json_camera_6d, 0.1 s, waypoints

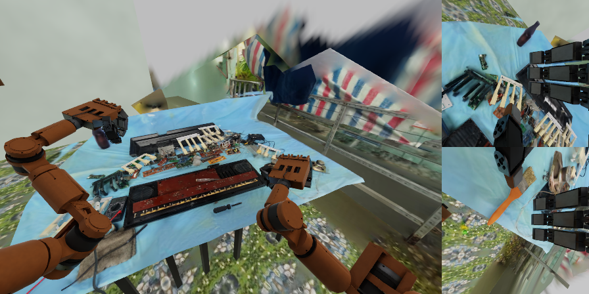R 286 180 687, 10 88 46, -99 11 1, 56, tips -133 -50 133, -156 -112 129, -134 -142 131, -110 -168 118. L -490 -43 708, -15 84 51, -60 -49 63, 51, tips -134 58 130, -145 117 129, -119 143 128, -95 167 116. Base. Camera 549, -1 -86 -50
{"right": {"position": [0.286, 0.180, 0.687], "rotation": [0.042, 0.459, -0.887, -0.994, 0.110, 0.009], "gripper": 0.056, "thumb": [-0.133, -0.050, 0.133], "index": [-0.156, -0.112, 0.129], "middle": [-0.134, -0.142, 0.131], "ring": [-0.110, -0.168, 0.118]}, "left": {"position": [-0.490, -0.043, 0.708], "rotation": [-0.786, 0.211, -0.582, -0.599, -0.494, 0.630], "gripper": 0.051, "thumb": [-0.134, 0.058, 0.130], "index": [-0.145, 0.117, 0.129], "middle": [-0.119, 0.143, 0.128], "ring": [-0.095, 0.167, 0.116]}, "base": [0.000, 0.000, 0.000]}

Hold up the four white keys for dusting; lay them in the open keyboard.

{"right": {"position": [0.289, 0.181, 0.693], "rotation": [0.043, 0.459, -0.887, -0.994, 0.110, 0.009], "gripper": 0.055, "thumb": [-0.133, -0.050, 0.134], "index": [-0.156, -0.112, 0.129], "middle": [-0.135, -0.143, 0.131], "ring": [-0.111, -0.168, 0.118]}, "left": {"position": [-0.490, -0.043, 0.707], "rotation": [-0.783, 0.215, -0.584, -0.602, -0.498, 0.624], "gripper": 0.051, "thumb": [-0.134, 0.058, 0.130], "index": [-0.145, 0.117, 0.129], "middle": [-0.118, 0.142, 0.128], "ring": [-0.094, 0.167, 0.116]}, "base": [0.000, 0.000, 0.001]}
